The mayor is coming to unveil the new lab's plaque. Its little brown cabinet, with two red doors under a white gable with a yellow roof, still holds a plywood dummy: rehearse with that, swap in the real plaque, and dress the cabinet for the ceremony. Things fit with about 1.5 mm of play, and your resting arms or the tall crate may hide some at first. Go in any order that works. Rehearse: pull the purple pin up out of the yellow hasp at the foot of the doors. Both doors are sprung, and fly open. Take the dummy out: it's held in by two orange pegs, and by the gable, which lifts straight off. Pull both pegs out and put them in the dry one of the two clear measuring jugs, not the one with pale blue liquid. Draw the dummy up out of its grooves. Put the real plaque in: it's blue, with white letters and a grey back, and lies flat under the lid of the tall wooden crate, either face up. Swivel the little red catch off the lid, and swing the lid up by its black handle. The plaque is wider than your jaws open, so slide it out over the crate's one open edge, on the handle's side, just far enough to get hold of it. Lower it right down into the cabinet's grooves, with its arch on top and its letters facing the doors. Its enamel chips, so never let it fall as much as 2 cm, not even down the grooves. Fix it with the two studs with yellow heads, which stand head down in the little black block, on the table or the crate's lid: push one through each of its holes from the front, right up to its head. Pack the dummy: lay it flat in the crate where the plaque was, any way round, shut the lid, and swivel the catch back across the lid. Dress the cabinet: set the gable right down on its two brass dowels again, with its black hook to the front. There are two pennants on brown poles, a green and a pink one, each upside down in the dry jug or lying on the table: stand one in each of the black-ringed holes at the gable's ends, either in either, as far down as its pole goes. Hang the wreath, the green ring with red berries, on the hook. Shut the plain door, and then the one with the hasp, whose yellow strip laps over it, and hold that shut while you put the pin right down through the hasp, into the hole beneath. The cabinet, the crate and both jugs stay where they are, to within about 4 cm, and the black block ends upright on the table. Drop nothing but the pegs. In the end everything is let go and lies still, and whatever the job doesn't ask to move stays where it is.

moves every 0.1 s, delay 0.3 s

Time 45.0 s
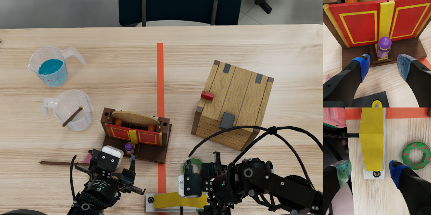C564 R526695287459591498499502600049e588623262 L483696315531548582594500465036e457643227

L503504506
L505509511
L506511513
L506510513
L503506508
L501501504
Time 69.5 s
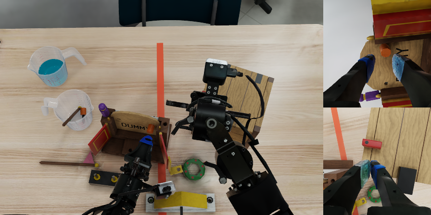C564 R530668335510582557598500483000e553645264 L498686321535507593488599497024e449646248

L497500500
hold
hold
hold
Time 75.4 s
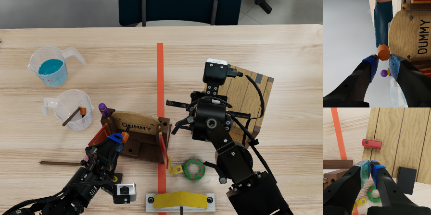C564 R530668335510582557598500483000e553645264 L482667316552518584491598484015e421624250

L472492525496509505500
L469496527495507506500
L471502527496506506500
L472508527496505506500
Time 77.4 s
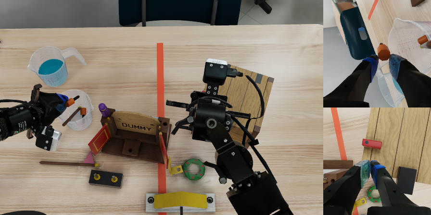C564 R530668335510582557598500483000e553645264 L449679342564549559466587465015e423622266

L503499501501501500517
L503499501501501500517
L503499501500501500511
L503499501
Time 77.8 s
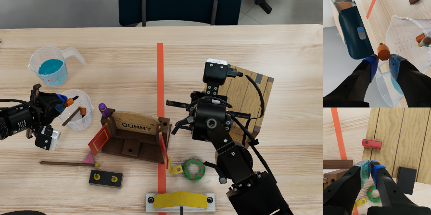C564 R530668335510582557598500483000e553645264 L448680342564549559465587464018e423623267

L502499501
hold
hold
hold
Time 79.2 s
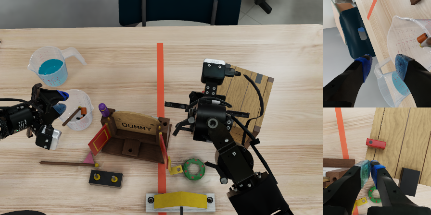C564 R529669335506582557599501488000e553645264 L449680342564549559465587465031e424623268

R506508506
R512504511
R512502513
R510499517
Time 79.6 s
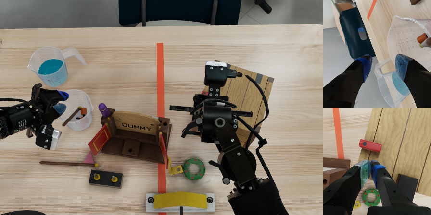C564 R531673337505582557600500491000e552646261 L449680342564549559465587465031e424623268

R508499518
R503499518
R498499517
R496500511
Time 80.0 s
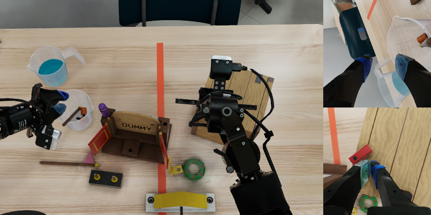C564 R534674342505582556600500491000e552645264 L449680342564549559465587465031e424623268

R496499505
R497500501
R503490497
R509481493
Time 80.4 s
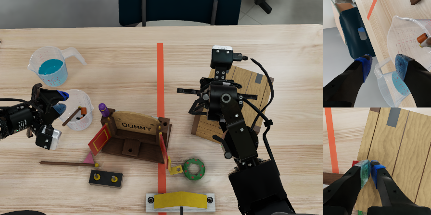C564 R535674347506582557600499490000e551644269 L449680342564549559465587465031e424623268

R508484496
R505494499
hold
hold
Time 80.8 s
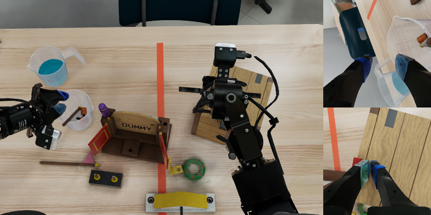C564 R536670346505582557600500491000e552644269 L449680342564549559465587465031e424623268

hold
hold
hold
R500494489505504500500
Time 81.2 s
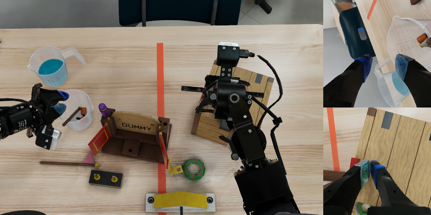C564 R537669346505582557600500491000e553644267 L449680342564549559465587465031e424623268

R501487478510508499500
R501487470512509499540
R500488467512508499540
R499493475508506499532e482505463
R499498478508505498513e476502461
R498502477508506499500
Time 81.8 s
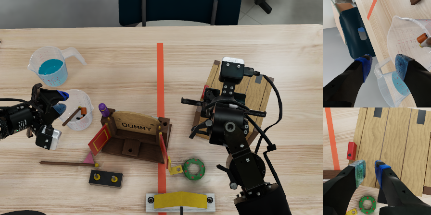C564 R538665336512574566598501481021e553646257 L449680342564549559465587465031e424623268

R499505476506505499500
R499501483505504500500
R500504488504504499500e485495477
R500506493504504499500e482495481
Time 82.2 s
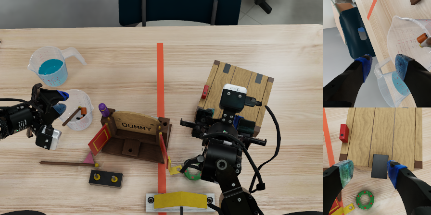C564 R538666326520566572597500474044e548646241 L449680342564549559465587465031e424623268

R500509493503503499500
R502508494502502499500
R501508494501502500500
R501507496502503499500e490496491
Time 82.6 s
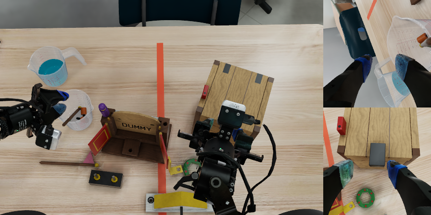C564 R538667322523561576595501470044e545644233 L449680342564549559465587465031e424623268

R501508495502503499500e489496491
R501507495
R501504497
hold
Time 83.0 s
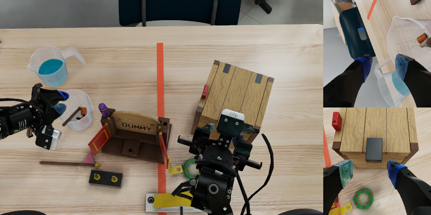C564 R539669320526558577595501467044e543643229 L449680342564549559465587465031e424623268

hold
hold
R502505505
R504508510
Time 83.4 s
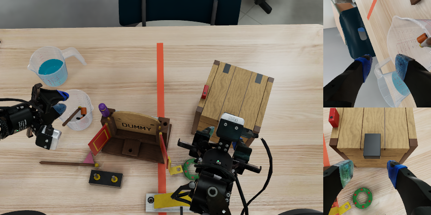C564 R539670319527558577594501467044e542642228 L449680342564549559465587465031e424623268

R505508513
R505508513
R503505508
R501501503
R500499502501500499478
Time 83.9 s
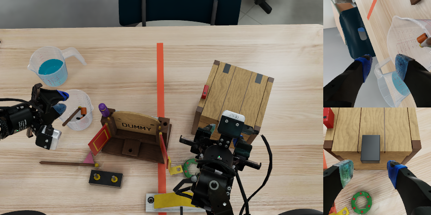C564 R540674322527559576594501466044e542643230 L449680342564549559465587465031e424623268

R500499502501500499478
R500499501500500500488
hold
R500498502
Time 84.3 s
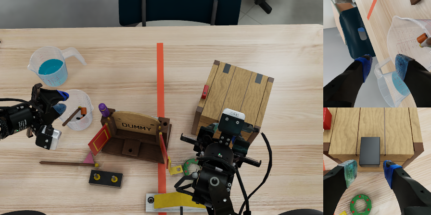C564 R541675323527558576594501466030e542644231 L449680342564549559465587465031e424623268

hold
R501482504503500499506
R503466507506500498500
R505455511509500497500
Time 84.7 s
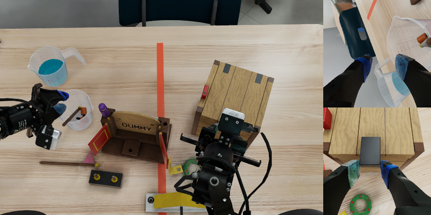C564 R541675323527559576594501466026e542644232 L449680342564549559465587465031e424623268

R506452515510500496500
R508452520510500496500
R509454523510500496500
R510458527508499497500
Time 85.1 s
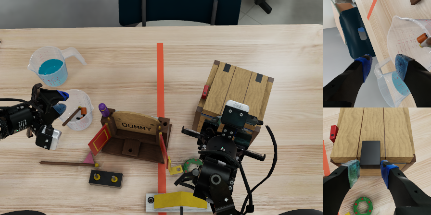C564 R541665325528556578594501465026e542645234 L449680342564549559465587465031e424623268

R511463528506499498500
R512468530502500499500
R513472531e512499549
R513478533498500500500e515495549
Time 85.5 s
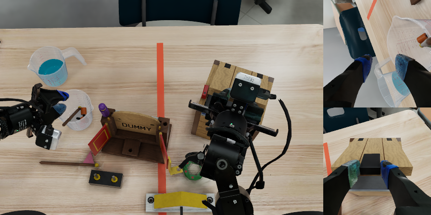C564 R545648334530546583594501466026e542647244 L449680342564549559465587465031e424623268

R513483532496499501500
R509490522497499501500
R509494523497500501500
R512494529496500501500
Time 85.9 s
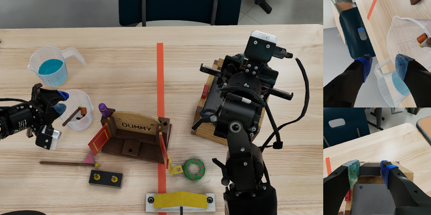C564 R549638347530547583594501465026e545646262 L449680342564549559465587465031e424623268

R509497523496499501500e511488524
R509501523496499501500e512488521
R511501530496500501500
R509503523496500501500
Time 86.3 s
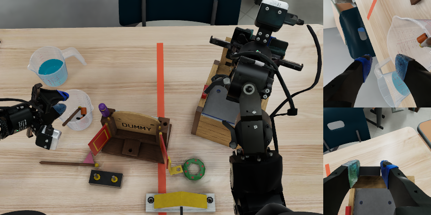C564 R553634358529551581594501465026e546642275 L449680342564549559465587465031e424623268

R507507521496499501500
R509507524496499501500
R507509522495499502500
R504508513497499502500
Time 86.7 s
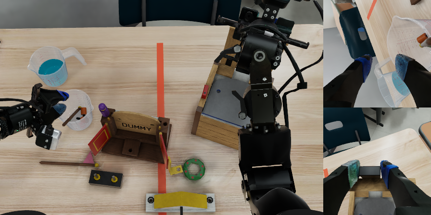C564 R557634368529555579594501465026e549637283 L449680342564549559465587465031e424623268

R503508510497499501500e508493506
R503507511e509492507
R503508509
R502506508498500501500
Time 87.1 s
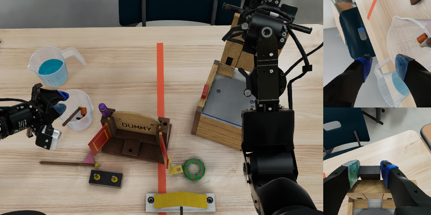C564 R560636375528558577594500466026e549632289 L449680342564549559465587465031e424623268

R501507506
R502507506
R502505506
R502506505498500501500
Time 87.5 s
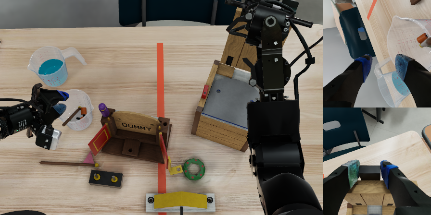C564 R561637379527559576594500466026e551630291 L449680342564549559465587465031e424623268

R501505503
R500505501
R500503500e504499500
R499503500e504499500
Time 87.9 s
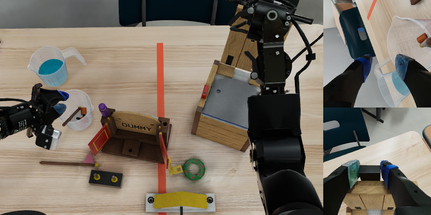C564 R562638381527560575594500466026e551628293 L449680342564549559465587465031e424623268

R498503500
R498503499
R500502499
hold
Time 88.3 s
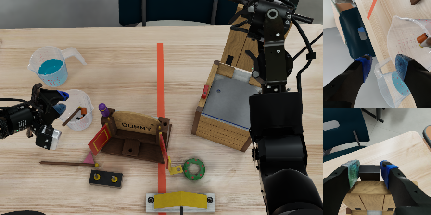C564 R562638382527560575594500466026e552627293 L449680342564549559465587465031e424623268

R499501500499499500516
R498501500499499500516
R501500500500500499510
hold
hold
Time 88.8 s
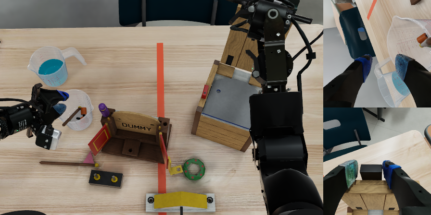C564 R562639382526561575594501466036e552627293 L449680342564549559465587465031e424623268

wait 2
R498490494
R496481488
R494484478500501501500
R493495469499503502500
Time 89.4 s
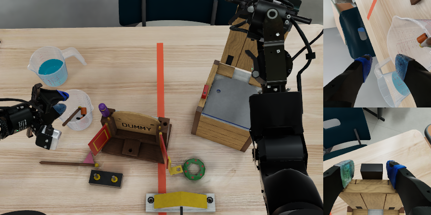C564 R561639381526562574594501467042e552628293 L449680342564549559465587465031e424623268

R492501470498503501500
R496510477498501501460
R501522480496501502460
R503532478494502503474
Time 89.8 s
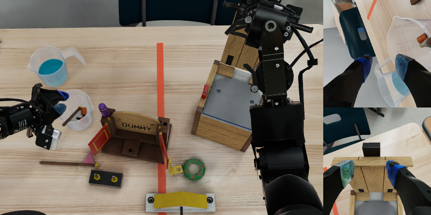C564 R558635372526564572594502465042e553631289 L449680342564549559465587465031e424623268

R501532483494501504494e494514484
R501534488493500504500e492511487
R498535490493499503500
R498523493496499502500
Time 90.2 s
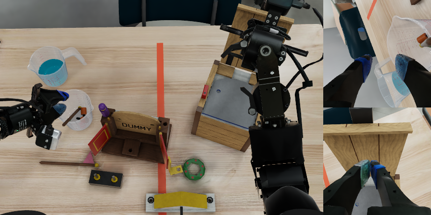C564 R558645363526569567593501463000e554636283 L449680342564549559465587465031e424623268

R495523496495499502500
R493527497494499503500
R492531496493499503500
R494525496494499502500
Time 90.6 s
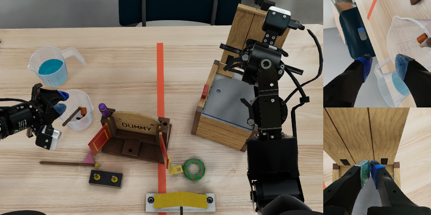C564 R559656359523575562593501463000e552639279 L449680342564549559465587465031e424623268

R494520498495499502500
R493516500496498502500
R493514500496498502500
R494511500497499501500
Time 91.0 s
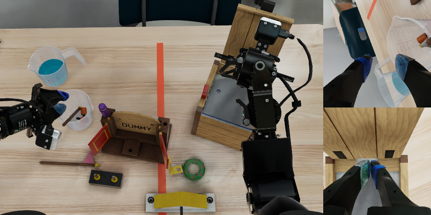C564 R557666358521580556593501464000e551640278 L449680342564549559465587465031e424623268

R494508501
R495507501499499501500
R495507500498499501500
R495507500
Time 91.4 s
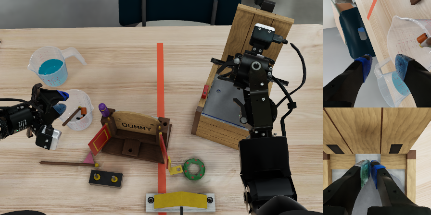C564 R555671357519584552594500465000e550640278 L449680342564549559465587465031e424623268

R494506501499499501500
R496504501e504498502
R497501501e505498502
R503499501
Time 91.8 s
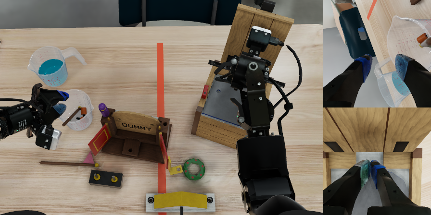C564 R554674357518585550594500465000e549640279 L449680342564549559465587465031e424623268

R503499501
R502499501
R502499501
hold
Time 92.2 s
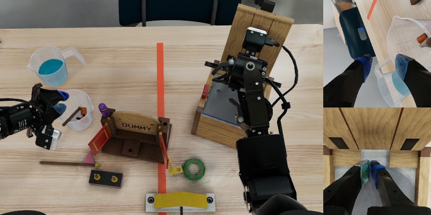C564 R552675357517585549594501467000e550640279 L449680342564549559465587465031e424623268

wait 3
R501503500
R502506501
R502506500
R501507499499501500500
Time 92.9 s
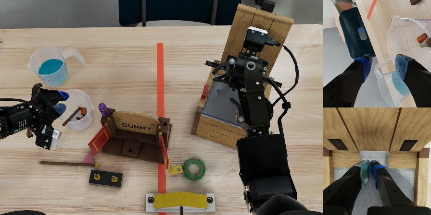C564 R552675358517585550594501467000e550640279 L449680342564549559465587465031e424623268

R501507500
R500507500
R499504500
R498503499
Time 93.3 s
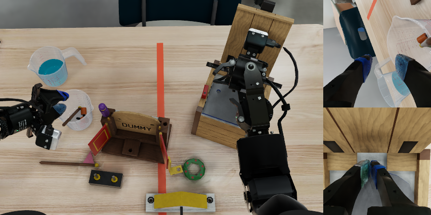C564 R553677358518585550594500466000e550640279 L449680342564549559465587465031e424623268

R498502499
R498502498
R498503498
hold
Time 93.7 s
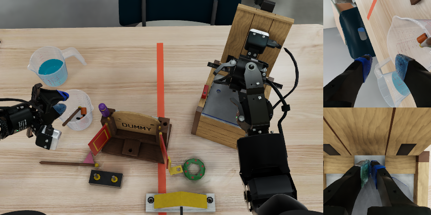C564 R554678358519585550594500465000e550639279 L449680342564549559465587465031e424623268

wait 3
R497501495496500502500
R495501490493500503500
R494501487492500503500
R495501486492500503500
R496501487492500503500
R497501488493500503500
R497501490494500502500
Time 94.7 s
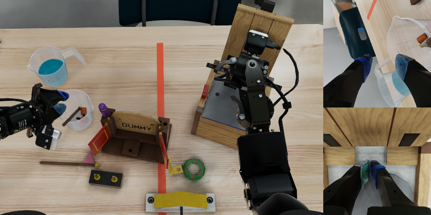C564 R552678355515589543594501465000e550639280 L449680342564549559465587465031e424623268

R498502490494500502500
R498502490493500502500
R498502489493500502500
R499502491495500501500
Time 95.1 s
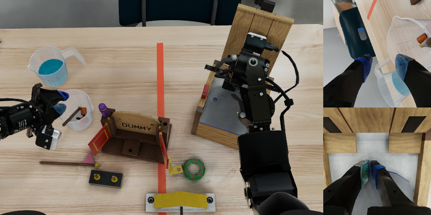C564 R550677352512592536594501465000e550639280 L449680342564549559465587465031e424623268

R500502494497500500500
R500502495
R501502495
R501502496
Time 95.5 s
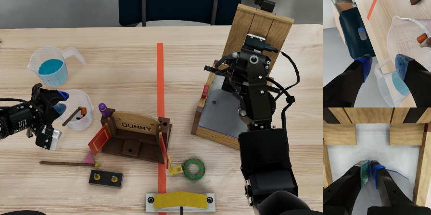C564 R550677350510594531594501465000e550638281 L449680342564549559465587465031e424623268

R501502496
R501502496
R501502496
R501502497
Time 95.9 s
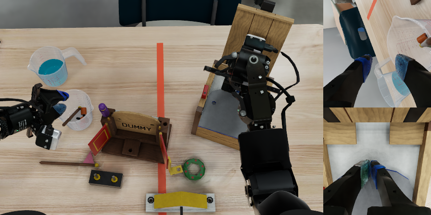C564 R549677350510595531594501466000e550638281 L449680342564549559465587465031e424623268

R501502498
R501502498
R500502498
R500502499
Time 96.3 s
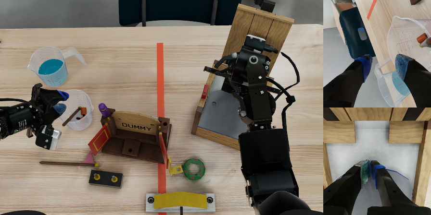C564 R550677349510595530594501465000e551638281 L449680342564549559465587465031e424623268

hold
R501497502
R502493505
R502484504502501501500
R502475503505502502500
R500476497513504505500
R498483489518506508500
R497489483518508510500
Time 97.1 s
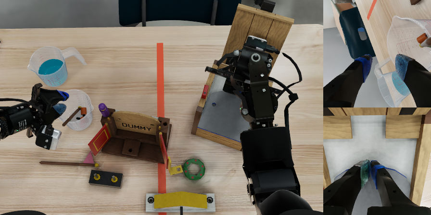C564 R550676347509596526593501464000e551638280 L449680342564549559465587465031e424623268

R500485486520509509500
R498485485520509509500
R496487484519508510500
R496487484519509510500
